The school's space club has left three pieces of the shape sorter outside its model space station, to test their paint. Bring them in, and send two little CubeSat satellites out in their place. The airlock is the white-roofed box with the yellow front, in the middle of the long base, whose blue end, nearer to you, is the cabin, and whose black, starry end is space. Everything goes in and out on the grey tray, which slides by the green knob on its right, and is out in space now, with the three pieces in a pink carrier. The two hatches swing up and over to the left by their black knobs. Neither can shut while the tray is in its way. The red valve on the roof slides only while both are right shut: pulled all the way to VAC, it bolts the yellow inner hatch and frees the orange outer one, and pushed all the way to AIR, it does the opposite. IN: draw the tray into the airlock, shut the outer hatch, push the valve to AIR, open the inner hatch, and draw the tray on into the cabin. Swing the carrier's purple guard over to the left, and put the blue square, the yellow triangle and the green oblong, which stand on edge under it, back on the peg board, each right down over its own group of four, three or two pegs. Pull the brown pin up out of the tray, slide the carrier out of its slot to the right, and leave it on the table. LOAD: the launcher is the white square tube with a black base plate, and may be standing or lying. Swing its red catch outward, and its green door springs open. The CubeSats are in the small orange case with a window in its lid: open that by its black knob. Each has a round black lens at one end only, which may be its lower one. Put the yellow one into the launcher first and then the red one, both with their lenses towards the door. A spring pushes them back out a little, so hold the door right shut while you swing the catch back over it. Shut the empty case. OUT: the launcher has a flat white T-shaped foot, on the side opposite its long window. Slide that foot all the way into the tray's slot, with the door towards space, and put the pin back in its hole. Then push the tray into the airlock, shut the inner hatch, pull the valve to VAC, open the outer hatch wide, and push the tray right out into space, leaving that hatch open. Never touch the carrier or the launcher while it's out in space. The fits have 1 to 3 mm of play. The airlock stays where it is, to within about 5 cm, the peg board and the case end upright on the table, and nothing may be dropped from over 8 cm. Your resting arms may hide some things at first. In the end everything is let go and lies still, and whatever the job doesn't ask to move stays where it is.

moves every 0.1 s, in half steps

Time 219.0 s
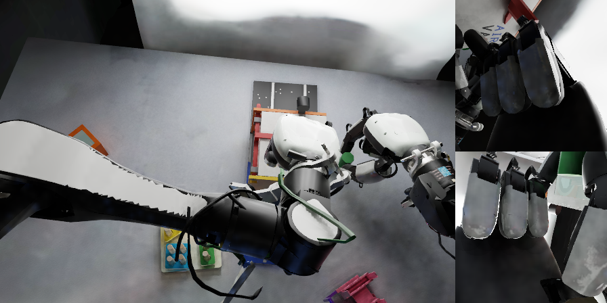C566 R558672326414550507492500400021 L532653308549587495509501600034

L495430525502498504505
L490432554503498509509
L488440577504498512508
L481476594504496515510
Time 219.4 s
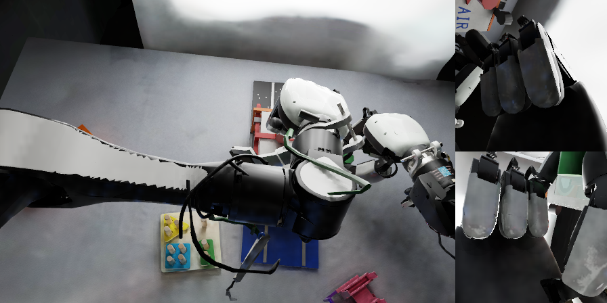C566 R558672326414550507492500400021 L531640318541591496511500599038

L476506598503496517508
L479526573501496513507
L485526550500496507505
L494516523499500504505
